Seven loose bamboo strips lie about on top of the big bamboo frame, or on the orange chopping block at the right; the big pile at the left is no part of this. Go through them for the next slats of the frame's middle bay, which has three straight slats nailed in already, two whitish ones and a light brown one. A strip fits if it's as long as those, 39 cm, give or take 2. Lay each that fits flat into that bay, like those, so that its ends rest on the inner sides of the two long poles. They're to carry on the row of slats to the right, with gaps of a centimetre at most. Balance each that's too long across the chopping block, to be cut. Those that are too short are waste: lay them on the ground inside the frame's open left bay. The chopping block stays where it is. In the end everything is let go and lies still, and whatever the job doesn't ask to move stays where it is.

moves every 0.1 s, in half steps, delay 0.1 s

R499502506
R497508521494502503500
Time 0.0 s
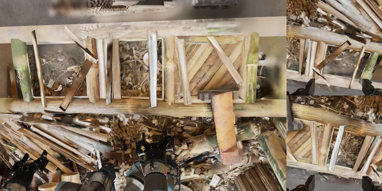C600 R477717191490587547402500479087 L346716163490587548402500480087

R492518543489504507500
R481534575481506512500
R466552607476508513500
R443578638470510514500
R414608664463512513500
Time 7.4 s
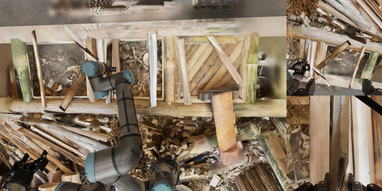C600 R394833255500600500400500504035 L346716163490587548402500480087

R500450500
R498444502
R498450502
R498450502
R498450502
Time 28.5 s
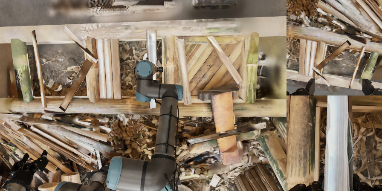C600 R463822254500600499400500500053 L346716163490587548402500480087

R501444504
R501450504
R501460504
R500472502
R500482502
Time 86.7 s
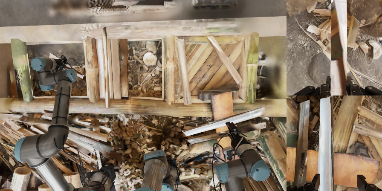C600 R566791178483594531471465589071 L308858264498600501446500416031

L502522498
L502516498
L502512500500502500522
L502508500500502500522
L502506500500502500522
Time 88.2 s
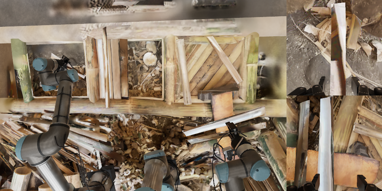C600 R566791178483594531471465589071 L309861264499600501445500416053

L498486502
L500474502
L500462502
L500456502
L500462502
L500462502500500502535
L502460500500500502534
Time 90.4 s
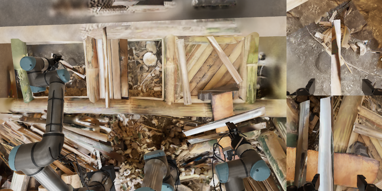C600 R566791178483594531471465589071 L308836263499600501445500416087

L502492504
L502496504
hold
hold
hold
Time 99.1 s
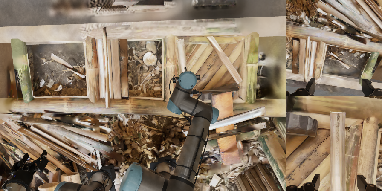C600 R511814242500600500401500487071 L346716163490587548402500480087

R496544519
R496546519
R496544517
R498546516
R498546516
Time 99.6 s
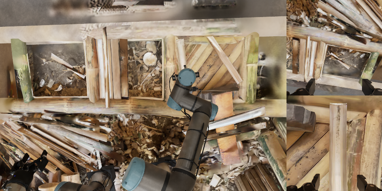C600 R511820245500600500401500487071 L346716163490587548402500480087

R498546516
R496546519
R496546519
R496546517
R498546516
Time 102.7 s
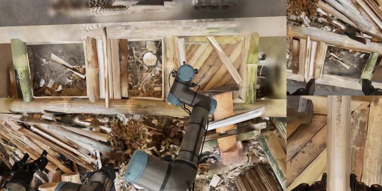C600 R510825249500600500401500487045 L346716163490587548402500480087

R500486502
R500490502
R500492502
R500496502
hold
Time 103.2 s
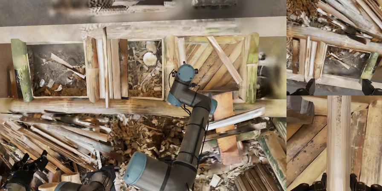C600 R510823249500600500401500487045 L346716163490587548402500480087

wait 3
R482502504
R432498519500504500490
R359492534500508500490
R280488545500512500490
R211484542500516500490
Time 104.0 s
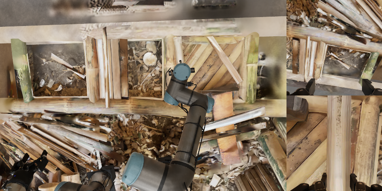C600 R503822252500600501401501488045 L346716163490587548402500480087

R256488530500514500490
R230486517500516502490
R226486501500516502490
R284490496500512502490
R293490487500512500490
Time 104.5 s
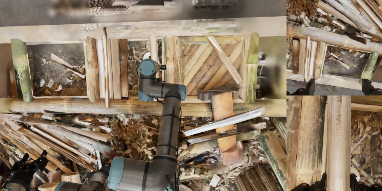C600 R459819256500600501400500497045 L346716163490587548402500480087

R338492483500508500490
R385496485500506500490
R428498489
R463500493
R483502496
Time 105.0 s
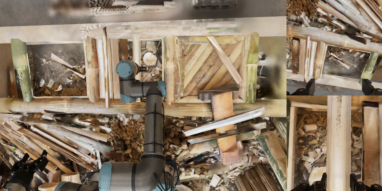C600 R440818255500600502400500500045 L346716163490587548402500480087

R492504497
R498504498
R498504498
hold
hold
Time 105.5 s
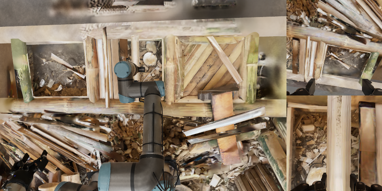C600 R439818254500600501400500501045 L346716163490587548402500480087

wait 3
R494508501
R486516500
R476524501
R470530500
R468532500
R468532500
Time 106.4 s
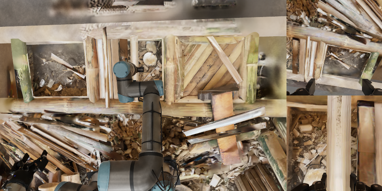C600 R436822254500600501400500500045 L346716163490587548402500480087

R470536502
R470538502
R472540502
R476534501
R484536500
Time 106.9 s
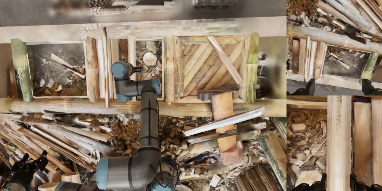C600 R432826254500600501400500500045 L346716163490587548402500480087

R490538501
R494532501
R498530500
R500526498
R500518498
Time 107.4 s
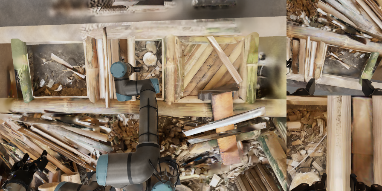C600 R430832254500600501400500500045 L346716163490587548402500480087

R500512498
R500508498500500500514
R500504498500500500513
R500504498500500500513
R500502498500500500513
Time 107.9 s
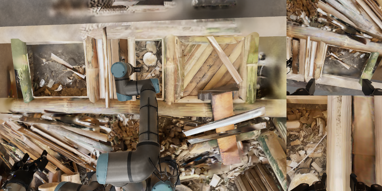C600 R430833254500600501400500500047 L346716163490587548402500480087

R500502498500500500509
hold
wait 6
R500486502
R500474500
R500462500
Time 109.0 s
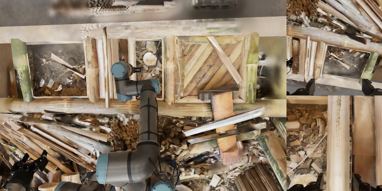C600 R430833254500600501400500500058 L346716163490587548402500480087

R500452502
R500458502
R500456502
R501454504
R501452504
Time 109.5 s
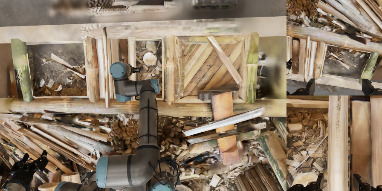C600 R430828254500600501400500500058 L346716163490587548402500480087

R501448504
R501446504
R500446502
R500444502
R500444502
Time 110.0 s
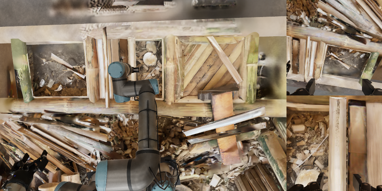C600 R430821254500600501400500500058 L346716163490587548402500480087

R500444502
R500444502
R500458502
R500470502
R500480502
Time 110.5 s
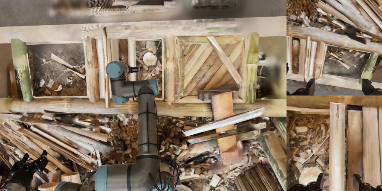C600 R430814254500600501400500500058 L346716163490587548402500480087

R501488504
R501490504
R501494504
R500496502
hold
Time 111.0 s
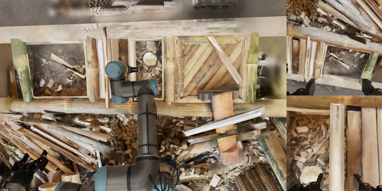C600 R430812254500600501400500500058 L346716163490587548402500480087

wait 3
R447492483
R336468435
R232444379498498500500
R255446387
R315458409
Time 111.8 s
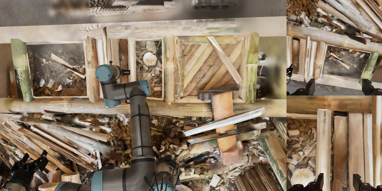C600 R415809248500600501400500500058 L346716163490587548402500480087

R343464411
R397476439
R430484457
R458490473
R480496486
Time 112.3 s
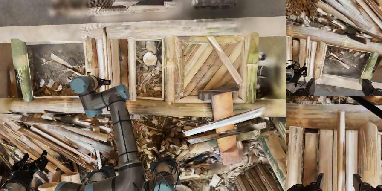C600 R393804237500600501400500500058 L346716163490587548402500480087

R491498493
hold
R504500503
R507502505
R507502505
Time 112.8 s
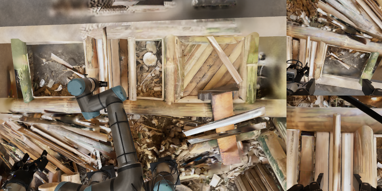C600 R390803235500600500400500500058 L346716163490587548402500480087

R507502505
R507502505
R504502503
hold
hold
hold
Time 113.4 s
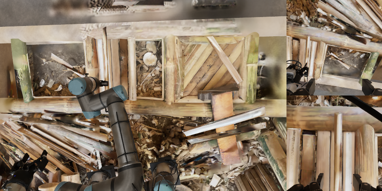C600 R391803236500600501400500500058 L346716163490587548402500480087

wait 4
R497508506
R496516515
R497524525
R496530531
R498532534
R498530533
R498532534500498500500
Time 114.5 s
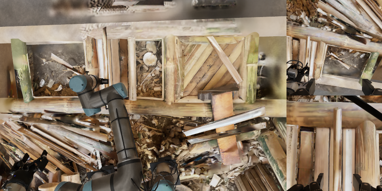C600 R390808239500600500400500500058 L346716163490587548402500480087

R498532534
R498532534
R499534536
R499534536
R500532534
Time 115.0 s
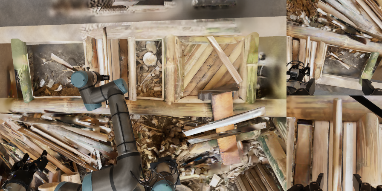C600 R390812243500600500400500499058 L346716163490587548402500480087

R500532532
R500534532
R500536532
R500538532
R500540532
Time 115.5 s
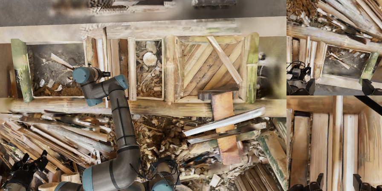C600 R389818249500600500400500499058 L346716163490587548402500480087

R500540530
R500540530
R502540530
R501530526
R501532524
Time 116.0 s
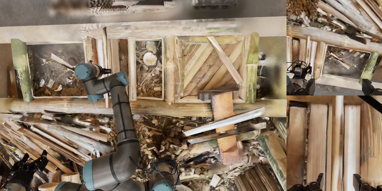C600 R389824253500600500400500499058 L346716163490587548402500480087

R501534522
R502534518
R502532514
R503528510
R503520506500500500460
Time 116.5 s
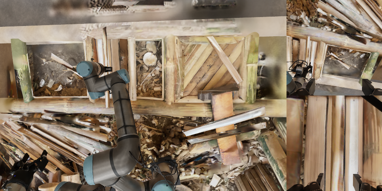C600 R389829255500600500400500499058 L346716163490587548402500480087

R502512504500500500460
R502506504500500500460
R502502504
R502502504500500500460
R500500502500500500471
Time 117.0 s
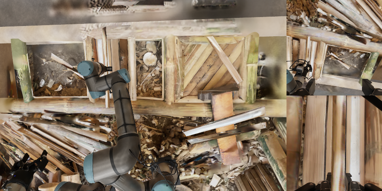C600 R389831256500600500400500499025 L346716163490587548402500480087

R500500502500500500474
R500500500500500500474
R500500500500500500474
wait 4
R500492500
R500484500
R500472500
R500460500
R500450502
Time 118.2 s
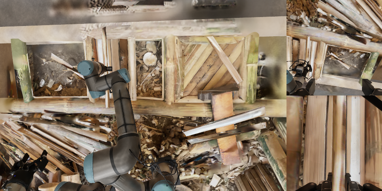C600 R389830256500600500400500499025 L346716163490587548402500480087

R500446502
R500454500
R498452500
R498452500
R498448502
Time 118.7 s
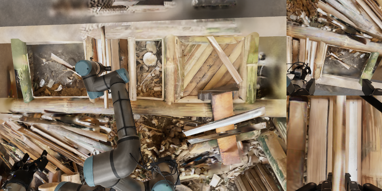C600 R390823256500600500400500499025 L346716163490587548402500480087

R498446502
R498452500
R498464500
R498476500
R498484500
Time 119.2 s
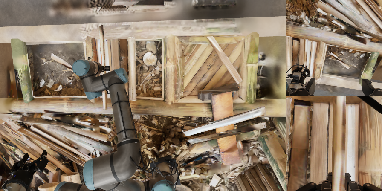C600 R390817256500600500400500499025 L346716163490587548402500480087

R498488500
R498492500
R500494500
hold
hold
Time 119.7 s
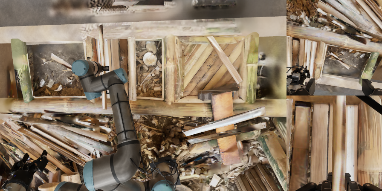C600 R389815256500600500400500499025 L346716163490587548402500480087

hold
hold
R500504500
R500504500
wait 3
R510502503
R540498511498504500490
R584490523498510500490
R642480536498516500490
R703466544498524500490
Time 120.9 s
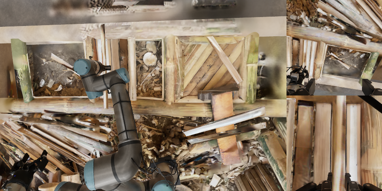C600 R395815258500600500400500501025 L346716163490587548402500480087

R762458547498530500490
R720464536498526500490
R759460525498530500490
R799456508498536502490
R746462502498530502490
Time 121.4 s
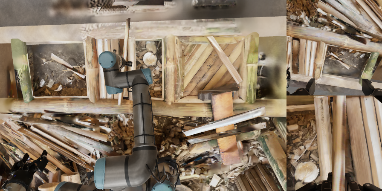C600 R427811263500600498401500514025 L346716163490587548402500480087

R792458482498536502490
R717468480500528502490
R770462455498534502490
R704470459500526502490
R763464430498536502490
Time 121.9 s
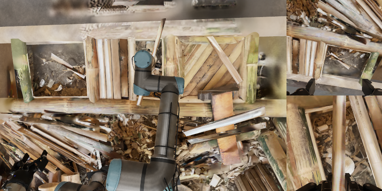C600 R466806261498600498405499530025 L346716163490587548402500480087

R702472440500528502490
R756468404498536502490
R695474420500528502490
R742470378498538502490
R683476402500530502490
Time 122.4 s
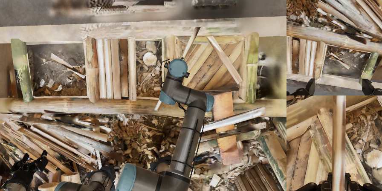C600 R501802251497600497411498545025 L346716163490587548402500480087

R725472356500538502490
R669478385500530502490
R703476339500538502490
R717476294501544504490
R677480326501538504490
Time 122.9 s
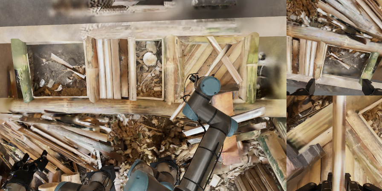C600 R532799232495600498420498561025 L346716163490587548402500480087

R680482289501544504490
R627486342500532502490
R628488308501538504490
R625488280501542504490
R597492318500534502490
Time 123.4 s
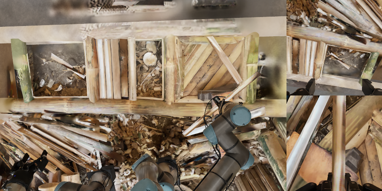C600 R557797204493600499434496575025 L346716163490587548402500480087

R589492299502538502490
R576496291502540502490
R564498282502542502490
R551500284502542504490
R535502300502540504490
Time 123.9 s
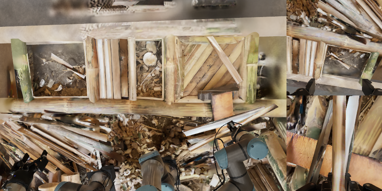C600 R572796169491600501453495588025 L346716163490587548402500480087

R520504328502534502490
R511504364502528502490
R504502403502520500490
R502500439502512500490
R502500466500508500490
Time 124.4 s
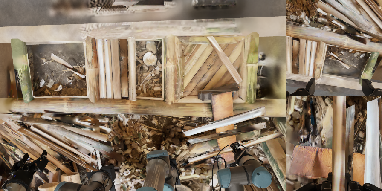C600 R574797148491599504467494594025 L346716163490587548402500480087

R500498482
R501498492
R499498496
hold
hold
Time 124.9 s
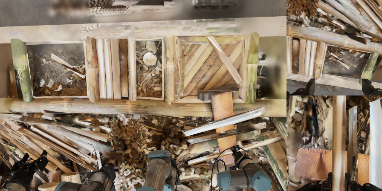C600 R574796145491599504469494595025 L346716163490587548402500480087

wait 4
R500512500
R500524500
R500536500
R500544500
R500548500
R500550500
R500548500
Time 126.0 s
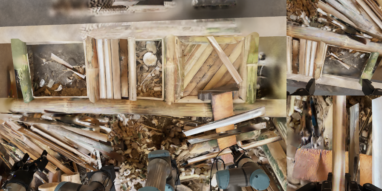C600 R574801145491600504469494595025 L346716163490587548402500480087

R500548500
R500548500
R500550500
R500550500
R500552500
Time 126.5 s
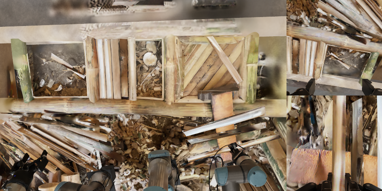C600 R574808145491600504469494595025 L346716163490587548402500480087

R500542500
R500542500
R500542500
R500544500
R500548500
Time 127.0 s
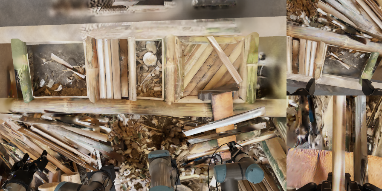C600 R574815145491600504469494595025 L346716163490587548402500480087

R500550500
R500540500
R500540500
R500542500
R500536500
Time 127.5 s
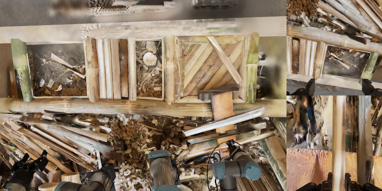C600 R574821145491600504469494595025 L346716163490587548402500480087

R500532500
R500526500
R500520500
R500514500
R500508500500500500514
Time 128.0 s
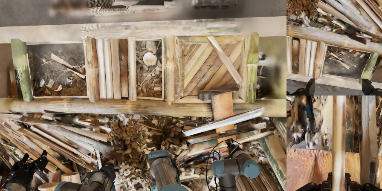C600 R574826145491600504469494595025 L346716163490587548402500480087

R500504500500500500512
R500502500500500500512
R500502500500500500512
R500502500500500500507
hold
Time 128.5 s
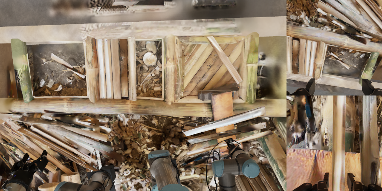C600 R574826145491600504469494595037 L346716163490587548402500480087

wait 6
R502488500
R502476500
R504464499
R508454499
R506460499
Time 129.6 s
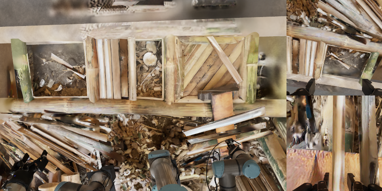C600 R574825145491599504469494595037 L346716163490587548402500480087

R506458499502500500526
R504458499502500500526
R504454499502500500526
R502450500500500500525
R502454500500500500511
